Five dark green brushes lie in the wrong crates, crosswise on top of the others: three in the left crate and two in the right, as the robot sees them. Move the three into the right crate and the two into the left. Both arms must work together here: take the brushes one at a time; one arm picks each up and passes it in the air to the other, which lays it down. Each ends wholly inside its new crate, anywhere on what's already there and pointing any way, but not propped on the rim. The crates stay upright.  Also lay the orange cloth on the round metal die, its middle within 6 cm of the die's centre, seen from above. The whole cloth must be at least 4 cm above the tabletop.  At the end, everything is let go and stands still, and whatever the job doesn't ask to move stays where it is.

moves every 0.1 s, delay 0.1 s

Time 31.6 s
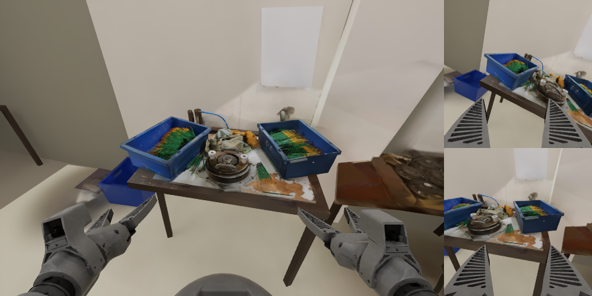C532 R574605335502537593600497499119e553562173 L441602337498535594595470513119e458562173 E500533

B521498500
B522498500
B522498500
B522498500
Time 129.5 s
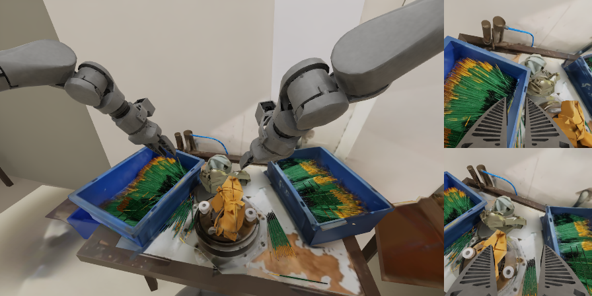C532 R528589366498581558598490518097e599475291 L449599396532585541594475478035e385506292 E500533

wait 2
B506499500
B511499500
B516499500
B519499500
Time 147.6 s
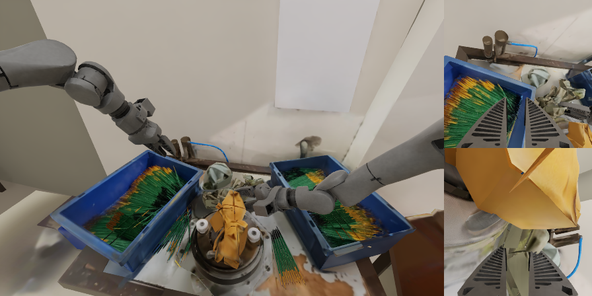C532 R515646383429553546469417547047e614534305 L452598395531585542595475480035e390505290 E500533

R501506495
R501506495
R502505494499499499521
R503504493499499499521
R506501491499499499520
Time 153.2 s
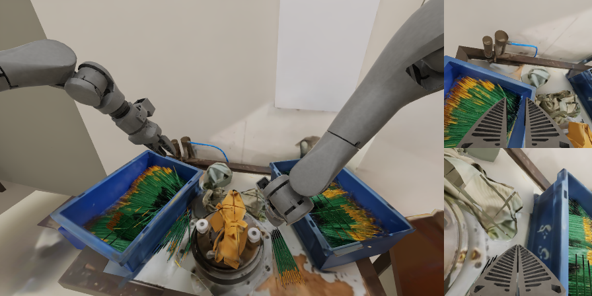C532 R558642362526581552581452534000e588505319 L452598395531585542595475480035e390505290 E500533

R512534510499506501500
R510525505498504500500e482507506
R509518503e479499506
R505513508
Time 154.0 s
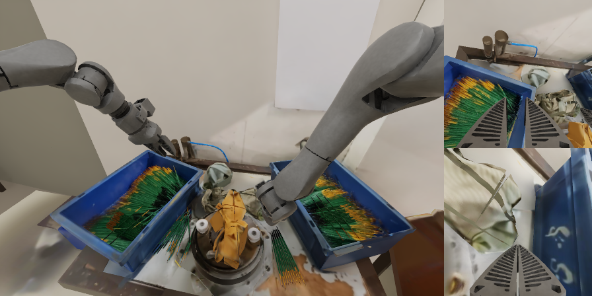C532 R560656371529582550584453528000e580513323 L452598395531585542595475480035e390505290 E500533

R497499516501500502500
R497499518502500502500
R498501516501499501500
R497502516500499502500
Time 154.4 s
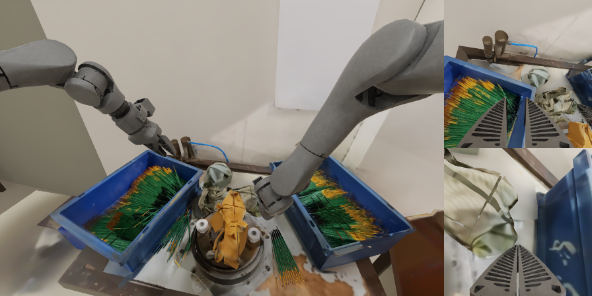C532 R557656377526582552585456528000e578512324 L452598395531585542595475480035e390505290 E500533

R495502516500499502500
R494501516501499502500
R493502514
R491502512500499502500
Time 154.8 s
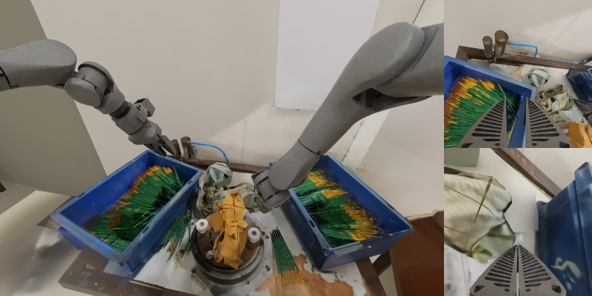C532 R555656385523581553586458528000e578513324 L452598395531585542595475480035e390505290 E500533

R491502510
R493502508500499502500
R494502505e506506500
R496502504e506506500
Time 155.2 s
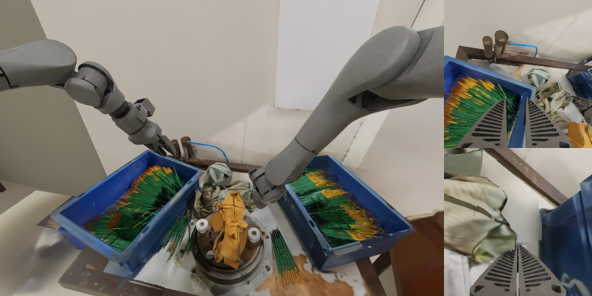C532 R551656389520582554587460528000e577514324 L452598395531585542595475480035e390505290 E500533

R505500498
R510497493
R505481486
R500466483
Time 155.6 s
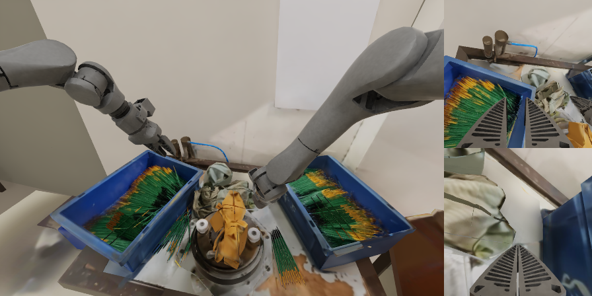C532 R551654388519582554587460529000e580513323 L452598395531585542595475480035e390505290 E500533

R496452488
R495446494e511458486
R495453500e506465488
R494464503
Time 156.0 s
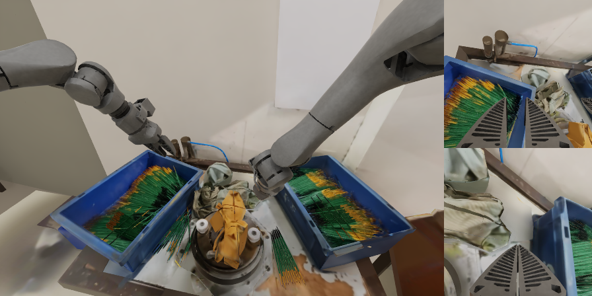C532 R549637385519582554587460529000e582500320 L452598395531585542595475480035e390505290 E500533

R496481501
R499494498
R502501496
R502501496
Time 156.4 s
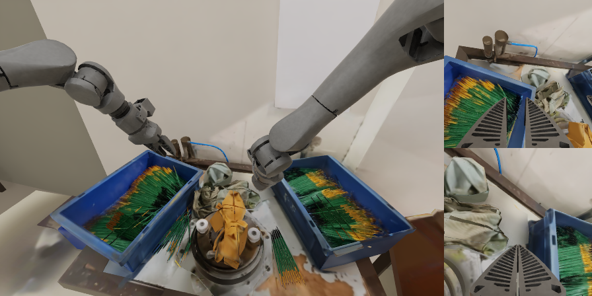C532 R547630386519581555587460529000e582495318 L452598395531585542595475480035e390505290 E500533

R501502496
R501501497
R501501498
hold
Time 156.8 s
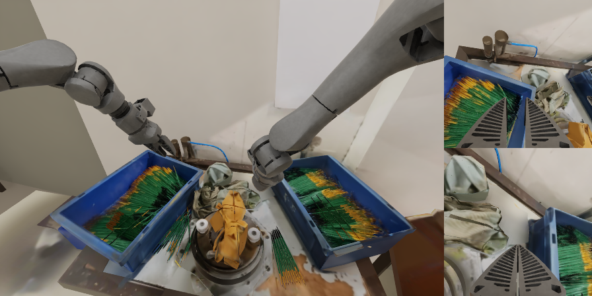C532 R548630385519582554587460529000e583494318 L452598395531585542595475480035e390505290 E500533

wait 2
R492498506500498504515
R483496512499497507515
R478493521499496509540
R473492526500496510532
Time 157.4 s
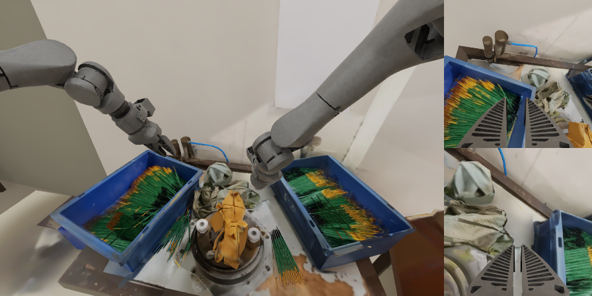C532 R543630387512584553589467532020e584494317 L452598395531585542595475480035e390505290 E500533

R474492526500496510518
R474495525499495511530
R472496525498495512527
R477497522499496510514
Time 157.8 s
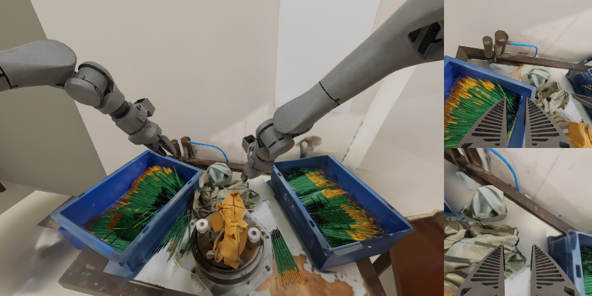C532 R532627396496586551591482538062e587496317 L452598395531585542595475480035e390505290 E500533

R477499522499496510524e510519503
R473501523498495512523e509524504
R483502519498497510513
R486504517498497509519
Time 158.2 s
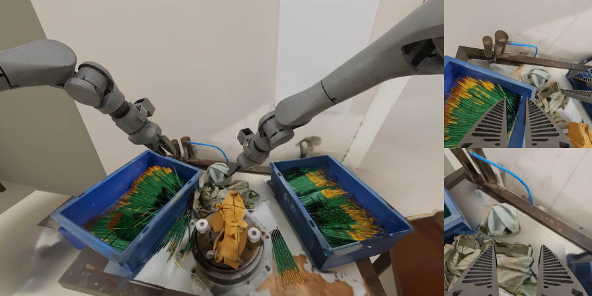C532 R521627405479585548590498544090e590502318 L452598395531585542595475480035e390505290 E500533

R482505518498497510518
R485506517498497509509
R491505511498498505500
R494505509499498504510
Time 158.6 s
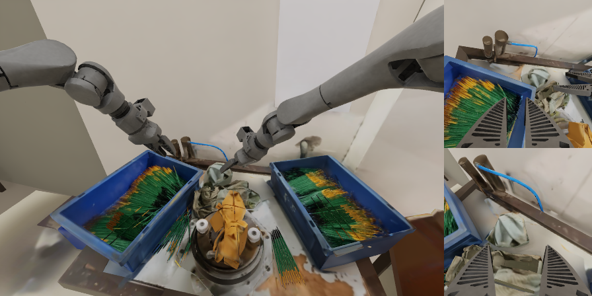C532 R515628411466583544588511547107e590509320 L452598395531585542595475480035e390505290 E500533

R492506508499498505510
R494507508499498504506
R495505506499498503500
R496504505499499503500
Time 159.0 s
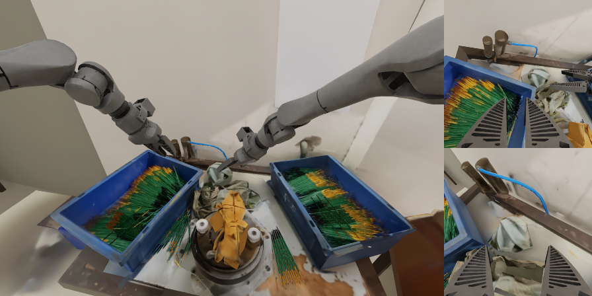C532 R512630413459581542586518549116e589514321 L452598395531585542595475480035e390505290 E500533

R496504505e501513501
R496504505500499502500
R500506505500499502500
R500505504499499502500
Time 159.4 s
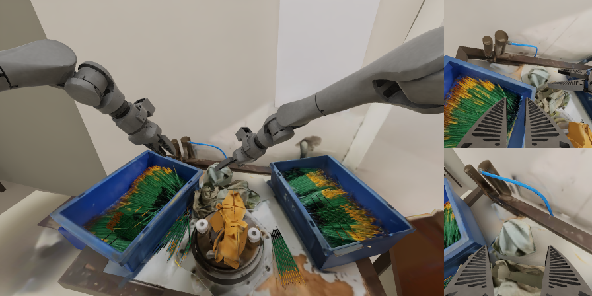C532 R509630415456580540584522549116e589518321 L452598395531585542595475480035e390505290 E500533

R500503503
R500502502
hold
hold
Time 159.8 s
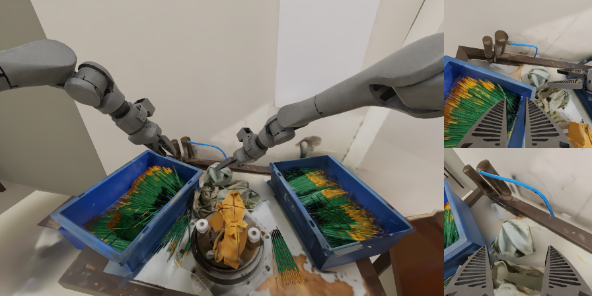C532 R510631416454580539584523550116e589519321 L452598395531585542595475480035e390505290 E500533

hold
hold
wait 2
R495504504502500500500
R491509508
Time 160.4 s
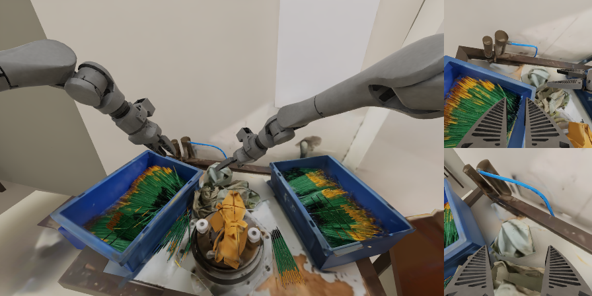C532 R509632416454580540583523550116e588521322 L452598395531585542595475480035e390505290 E500533

R486517514503500499500
R482523517504500498500
R482524515503500499500
R484522513
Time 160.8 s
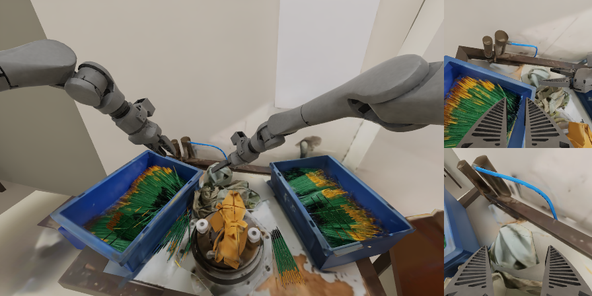C532 R504638422456579543584520551116e582528323 L452598395531585542595475480035e390505290 E500533

R488519510501500500500
R490517506
R493512504
R495508502
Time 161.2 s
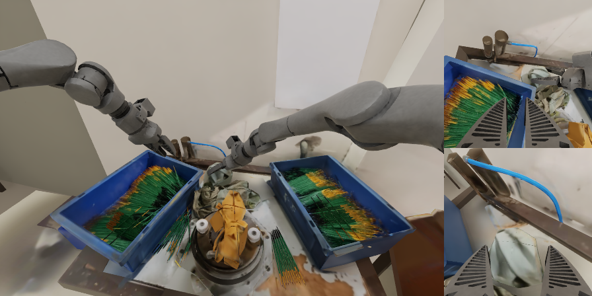C532 R500645426456578544584519551116e575536324 L452598395531585542595475480035e390505290 E500533

R498505501500500500495
R499502500500500500495
R500501500500500499495
R500500500500500499495
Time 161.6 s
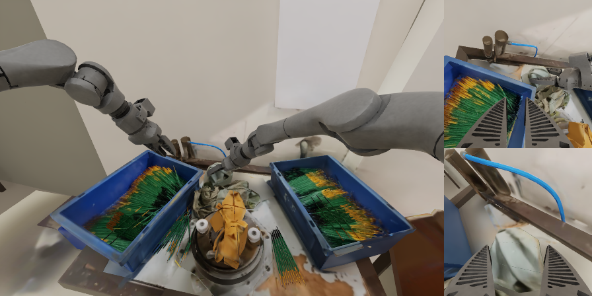C532 R499646426456578544584519551111e573539324 L452598395531585542595475480035e390505290 E500533

R501500501500500500495
R502500501501500500495
R501500500500500500495
R501500500500500500495
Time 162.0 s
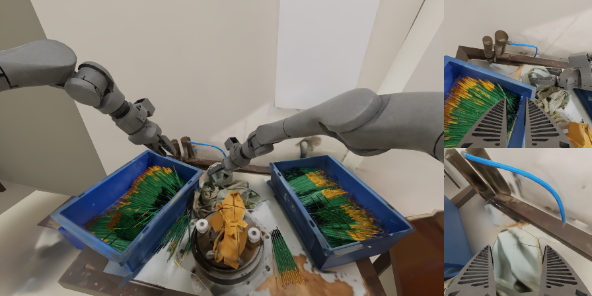C532 R498646426456578544584519551103e572539324 L452598395531585542595475480035e390505290 E500533

R501500500500500500495
R500500500500500500495
R500500500500500500495
R500500500500500500495
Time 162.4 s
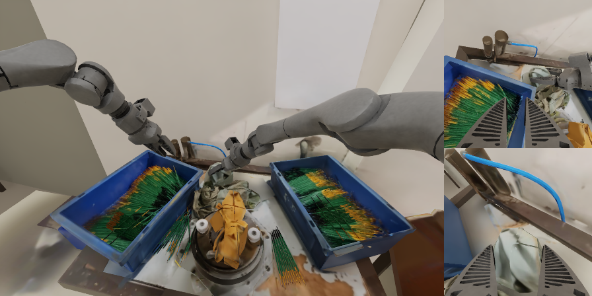C532 R499646426456578544584519551096e572539324 L452598395531585542595475480035e390505290 E500533

R500500500500500500495
R500500500500500500495
R500500500500500500495
R500500500500500500495
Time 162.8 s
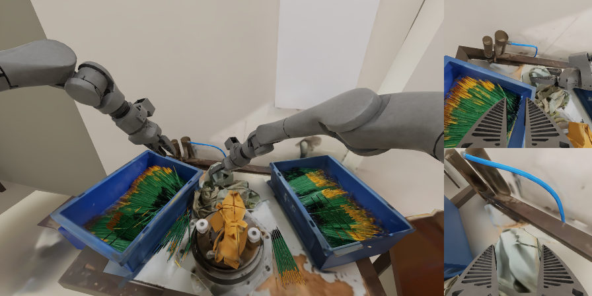C532 R499646426456578544584519551090e572539324 L452598395531585542595475480035e390505290 E500533

R500500499500500500495
hold
hold
hold
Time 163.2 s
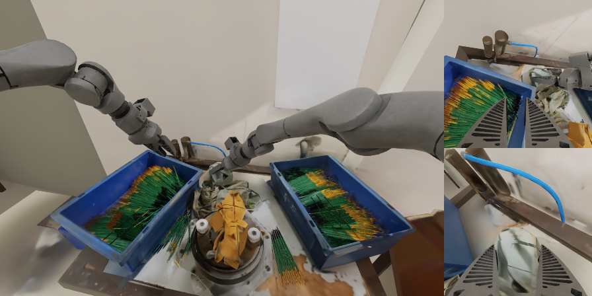C532 R499646426456578544584519551086e573539324 L452598395531585542595475480035e390505290 E500533

hold
hold
R501500499500502500500
R502499497500503500500
R504498494500505500500
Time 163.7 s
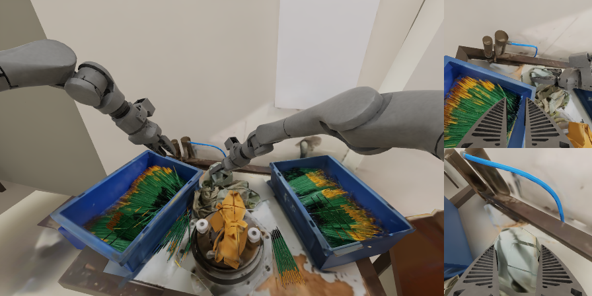C532 R499646426457578545585518550085e573538324 L452598395531585542595475480035e390505290 E500533

R505498493500507501500
R505498492500509501500e518495498
R505497491500510501500e517497497
R507499491500510501500
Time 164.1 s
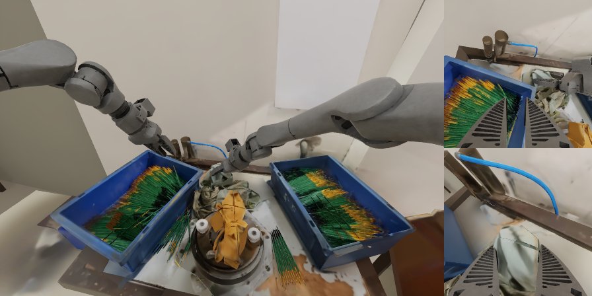C532 R501646423462578549589518541085e578535323 L452598395531585542595475480035e390505290 E500533

R506500491500510501500
R503500492500508501500
R502500493500506501500
R501500495500504501500
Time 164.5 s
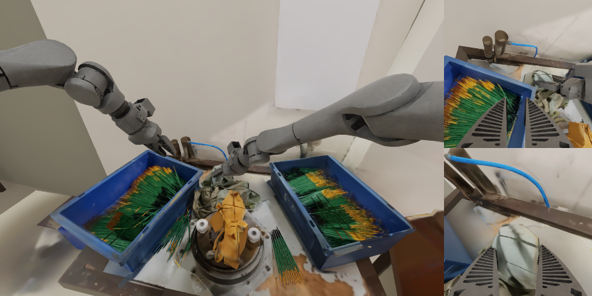C532 R503646420468578553594518531085e582534323 L452598395531585542595475480035e390505290 E500533

R500501496500503501500
R500501498499502501533
R500500499499501501533
R500500499499501501518
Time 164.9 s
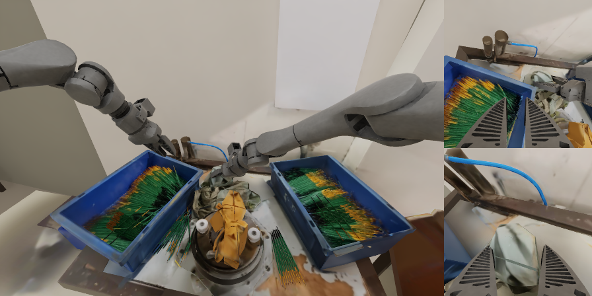C532 R503646419469578554594518528107e583534322 L452598395531585542595475480035e390505290 E500533

hold
hold
hold
hold
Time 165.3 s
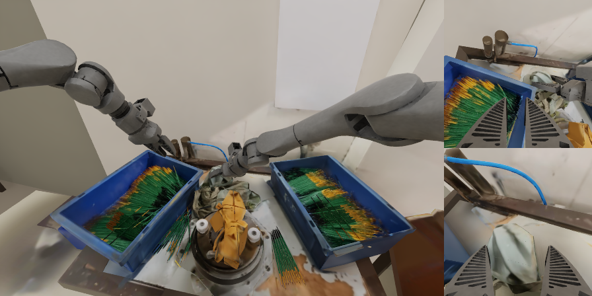C532 R504646419469578554594518527116e583534322 L452598395531585542595475480035e390505290 E500533

R501495496
R503489492
R508479490
R512472488
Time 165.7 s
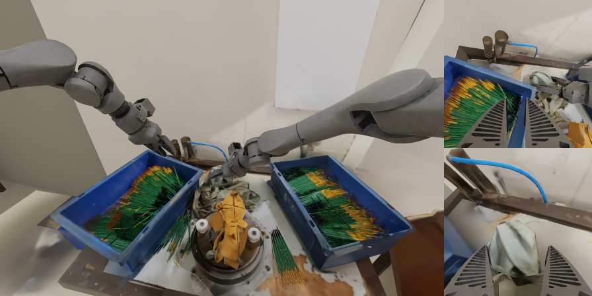C532 R504644415468578553594519528116e586531322 L452598395531585542595475480035e390505290 E500533

R515464484
R517459482e532477487
R518455485501500498500e530477485
R519454487501499497500
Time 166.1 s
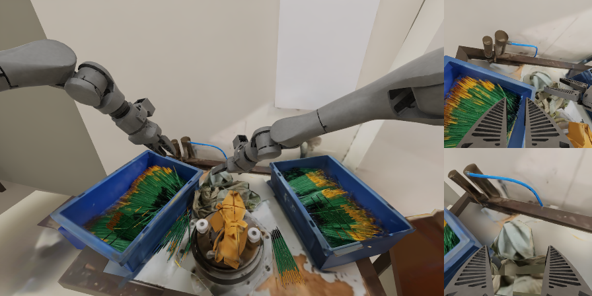C532 R508631408469579553594519527116e596521318 L452598395531585542595475480035e390505290 E500533

R525457489501498492496
R531459490500496488500
R533466491499496486495
R533471493499497487500e504477492
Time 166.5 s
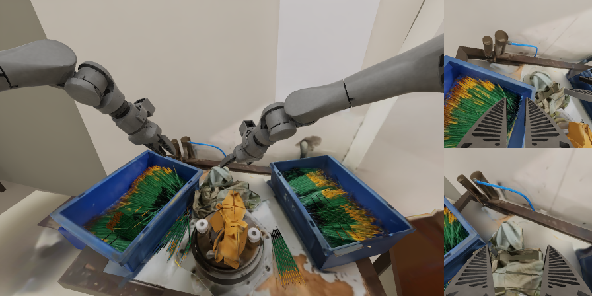C532 R518615402476582552595508531112e602510314 L452598395531585542595475480035e390505290 E500533

R520484496500498492500e504491495
R507493500
R502499501
R502498502
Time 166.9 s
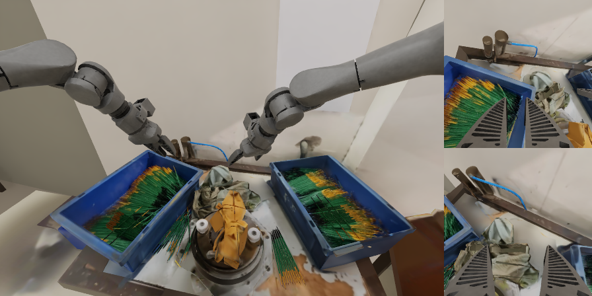C532 R524610400482585550594500533110e603505312 L452598395531585542595475480035e390505290 E500533

R502498502
R502498502
hold
hold
hold
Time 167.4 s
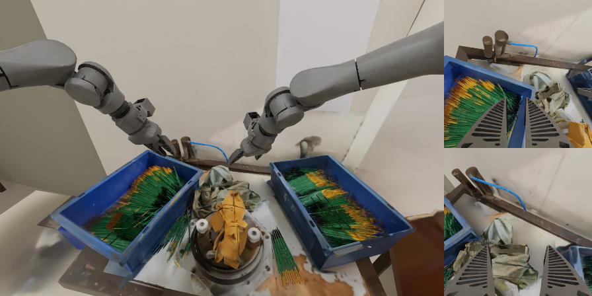C532 R524609401483584551594500533110e603505312 L452598395531585542595475480035e390505290 E500533

hold
hold
hold
hold
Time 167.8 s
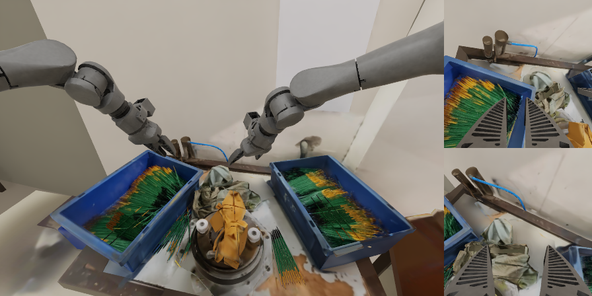C532 R525609401483584551594499533110e603505312 L452598395531585542595475480035e390505290 E500533

hold
hold
hold
hold
